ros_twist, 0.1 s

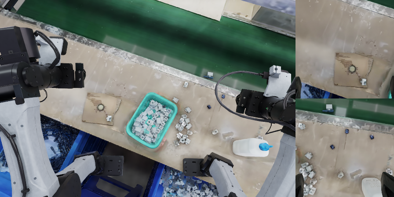R 208 -298 286, 45 -7 -89, -17 -98 -1, 85. L 280 272 309, 48 0 -88, -1 -100 0, 98. Camera 48 20 814, 30 1 -96, 2 -100 0

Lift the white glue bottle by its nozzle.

right_twist: {linear: {x: -0.125, y: -0.055, z: -0.032}, angular: {x: -0.05, y: 0.05, z: -0.38}}
right_gripper: {position: 0.079}
left_twist: {linear: {x: 0.000, y: 0.000, z: 0.000}, angular: {x: 0.00, y: 0.00, z: 0.00}}
left_gripper: {position: 0.098}
